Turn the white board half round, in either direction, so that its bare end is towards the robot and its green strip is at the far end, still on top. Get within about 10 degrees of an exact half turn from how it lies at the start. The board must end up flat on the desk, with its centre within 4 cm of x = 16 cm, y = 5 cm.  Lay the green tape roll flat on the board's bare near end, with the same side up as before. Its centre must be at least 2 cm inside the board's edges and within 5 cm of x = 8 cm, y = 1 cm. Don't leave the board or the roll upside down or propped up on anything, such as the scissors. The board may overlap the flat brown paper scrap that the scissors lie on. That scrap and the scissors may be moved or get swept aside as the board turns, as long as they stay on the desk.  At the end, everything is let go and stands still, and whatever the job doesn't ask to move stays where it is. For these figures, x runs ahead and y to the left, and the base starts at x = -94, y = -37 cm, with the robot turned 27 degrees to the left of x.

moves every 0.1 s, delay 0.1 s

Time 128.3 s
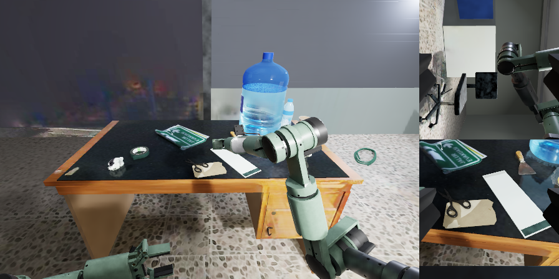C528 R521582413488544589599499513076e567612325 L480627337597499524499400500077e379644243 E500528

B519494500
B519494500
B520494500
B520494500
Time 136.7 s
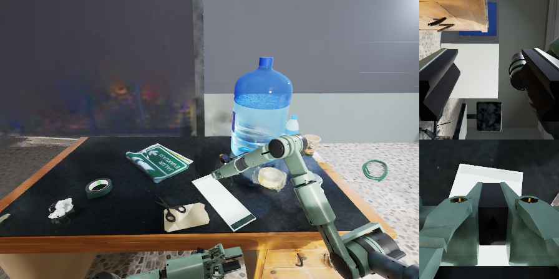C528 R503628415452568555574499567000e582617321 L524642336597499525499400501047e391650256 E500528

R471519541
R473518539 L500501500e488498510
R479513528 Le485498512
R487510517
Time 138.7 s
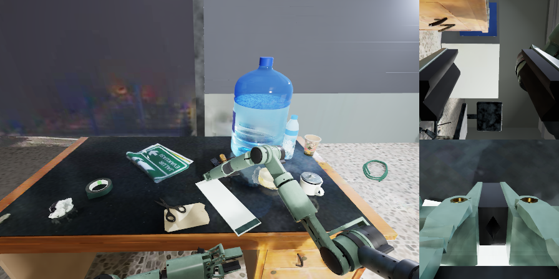C528 R498640424451567555574499567000e579617320 L524642336597499525499400501047e384648263 E500528

R519502482
R519502482 Le495499505
R519502482 Le495498505
R519502482
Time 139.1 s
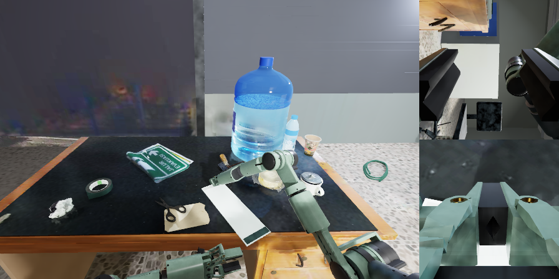C528 R505640416451567555574499567000e584624315 L524643336597500525499400501047e383648264 E500528

R519502482
R518502482
R516502485
R513502488
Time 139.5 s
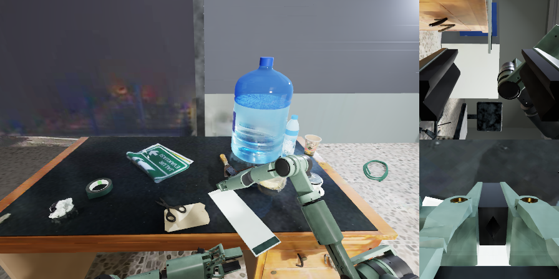C528 R512640410450567555574499567000e589628311 L524643336597499525499400501047e383648264 E500528

R508502492
R505502495
R503502497
R502502499
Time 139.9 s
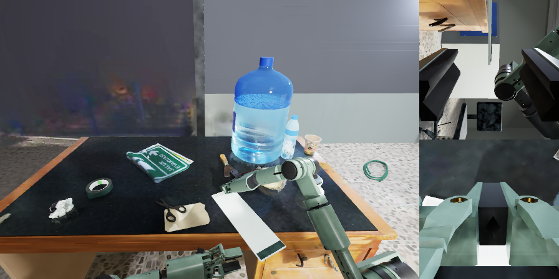C528 R515640407450567555574499567000e591630310 L524643336597499525499400501047e383648264 E500528

R501502499
R501502499
R501502499
R500502499
R501502499
R501502499
R501502500
R501502499
R501502499
R500502499
R500502499
R501502500
hold
R501502499
R500500499 L504500501500499500487
R500497499 L507500502500499500487
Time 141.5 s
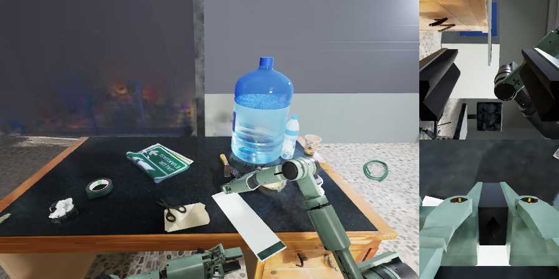C528 R515640407451567555574499567000e591630310 L524642336597499526499400501045e385648265 E500528

R501487499 L520499507500500500490
R501477500 L532498511
R500469499 L536497512
R500466497499499501500 L535497513e526497525
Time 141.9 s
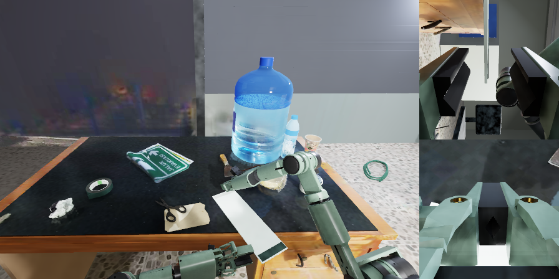C528 R515633406451568554574499568000e590627313 L535642340597499526499400501032e392648269 E500528

R501472489496499504500 L525497509e514496522
R502478482494500507500 L513498504
R503487472491499509540 L505500502500500500468
R503492465488498511540 L501500500500500500468
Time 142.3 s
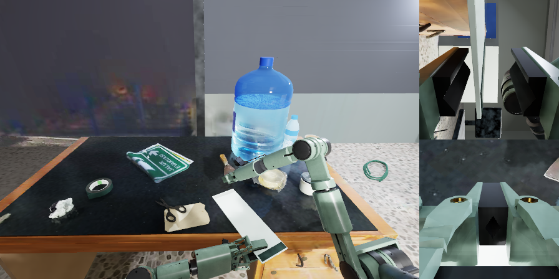C528 R516623399444568548573512568006e589625315 L542641342597499525499400501022e397647276 E500528

R505493460486499513540 L500500500500500500478e493497510
R505492458486499514526 Le492497512
R505491457486498514512
R506489459486498513505
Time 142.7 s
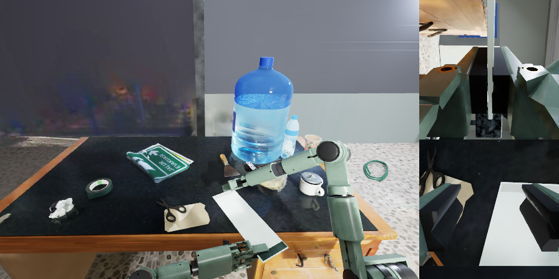C528 R519619381430564533566540563050e589628311 L543642342597500526499400501003e396646278 E500528

R506486459486499513500 L500498500
R507485460486499514500 L500496500
R507484460486498514500 L500486498e503501497
R508483461486498514500 L500477497e507502493
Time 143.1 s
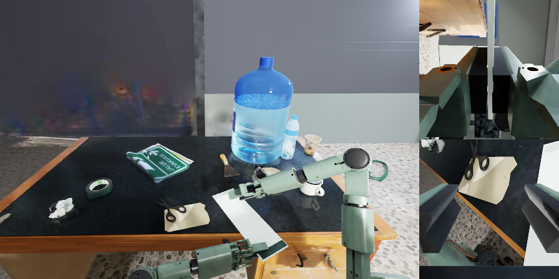C528 R521613364418553519554565553051e587631306 L543639342597500525499400503003e396646278 E500528

R509482460486498514500 L492466494502504501498
R510481462486499513500 L483459491501507500498
R511479463486499514500e501508487 L462457488501514500498
R511478464486498514500e504509486 L445461484501520500498
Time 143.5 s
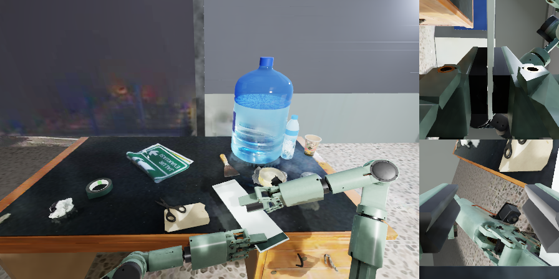C528 R525604347407537507537585537051e585634300 L535623337599499513499400503003e389643283 E500528

R512478465486498513500 L432466483501525500498
R512477466486497513500 L427471480500528500498
R510478468486493513500 L428475478499529500498
R508477469486490513500e503504493 L430475477500530500498
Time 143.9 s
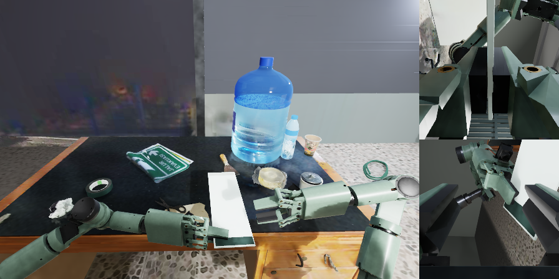C528 R530595332402519495518597518051e584636297 L505610328596500473500400501003e369630303 E500528

R502480476487485511500e507502501 L435479476500530500498
R499484480489481509500 L439478476500530500498
R494489488492480505500 L443476472500530500498
R489494495495480503500 L446479470501530499498e516481528
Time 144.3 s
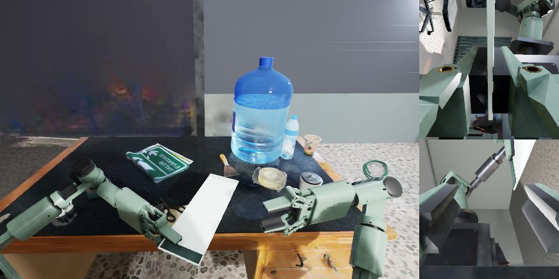C528 R530588324405503468502600502051e583634299 L478601317574499433501400502003e368619316 E500528

R486497500497480501500e504487524 L449478467501530499498e521485524
R484500503499480500500e507484527 L452477464500530499498
R485502504500480500500 L456478462500529499498
R485501504500481500500 L459481460501527500498
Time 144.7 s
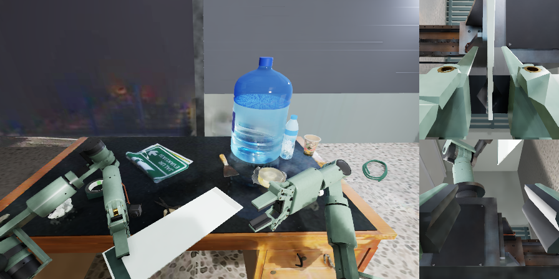C528 R523588325419500441500600500051e582627309 L457592302538499408501400502003e375613325 E500528

R488500504500485500500 L468485467501521499498
R491501502500489499500e503484519 L475488473500517499498
R495501501500494499500e508492512 L486493484500510500498e513506499
R498500501500497500500 L494498493500504500498e510508497
